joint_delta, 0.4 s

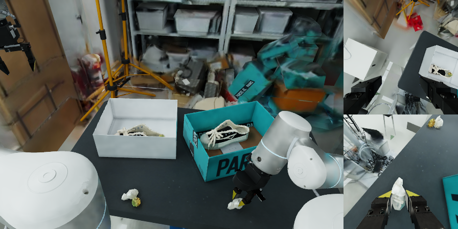R joints -102 68 -36 114 -70 42 -7, 559 -155 49, -20 28 -94, 81 59 0, 25. L joints 91 85 -39 61 108 -35 -89, 714 721 425, 1 -3 -100, 46 -89 3, 84. Camera 64 5 830, 77 15 -63, 19 -98 0

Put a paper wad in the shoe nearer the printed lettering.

R601486628509492388568493
